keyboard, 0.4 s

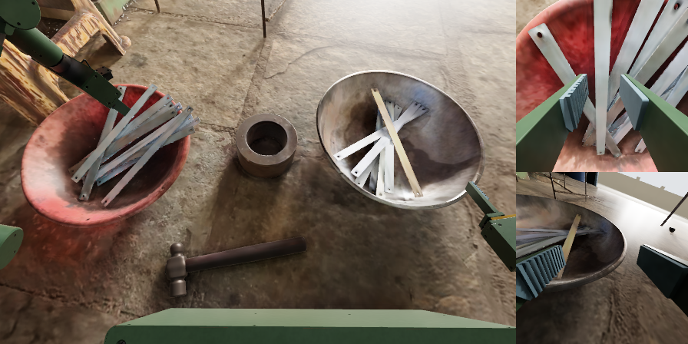R 469 415 167, -1 36 93, 96 -27 11, 86. L -359 453 401, 11 98 18, 84 0 -54, 36. Camera 579, 0 90 43, 100 0 0

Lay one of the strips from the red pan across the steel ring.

L> a1 f2 w3 k1
